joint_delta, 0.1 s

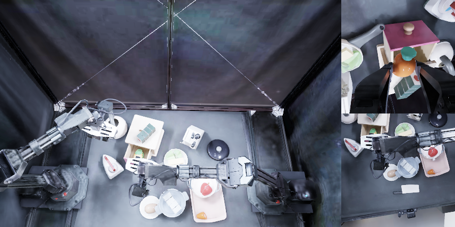R joints -1 38 -38 -22 77 -75, 86 106 149, 37 20 -91, 16 95 27, 32. L joints 41 -20 23 1 84 -35, 166 274 222, 3 -3 -100, 26 97 -3, 28. Camera -220 1 1242, 45 -1 -89, 2 -100 2

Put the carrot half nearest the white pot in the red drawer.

R478531439501494474468 L500500500500500500499
